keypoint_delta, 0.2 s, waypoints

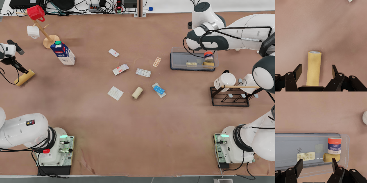R 385 902 629, 30 95 2, 95 -30 0, 71. L -760 938 519, 5 100 0, 78 -4 -63, 74. Camera 1038, -2 93 36, 100 2 0

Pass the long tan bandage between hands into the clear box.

R500501499503498499494501499 L487506501484503501495497500
